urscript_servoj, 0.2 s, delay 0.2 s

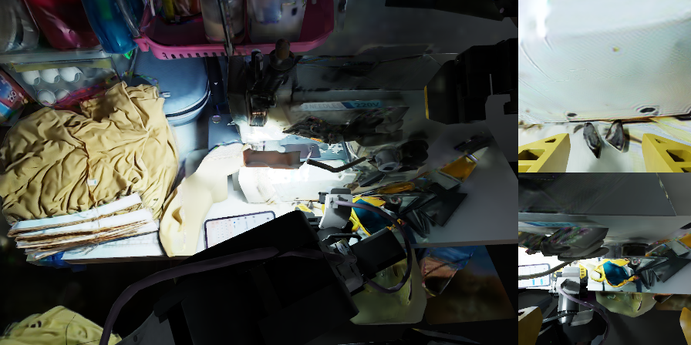R joints -12 76 99 -84 -6 -12, 272 -269 400, 48 1 -88, 3 -100 0, 94. L joints -69 140 79 -4 -58 -51, 298 -151 42, 88 10 -47, 2 -98 -17, 47. Camera 57 2 639, 49 -6 -87, -7 -100 3
servoj([-0.2148, 1.3306, 1.7232, -1.4726, -0.1073, -0.2096]) # right
rq_move(0) # right
servoj([-1.2109, 2.4521, 1.3800, -0.0727, -1.0199, -0.8844]) # left
rq_move(129) # left

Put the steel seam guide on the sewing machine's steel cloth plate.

servoj([-1.1998, 2.4237, 1.3252, -0.0901, -0.9746, -1.0503]) # left
rq_move(140) # left
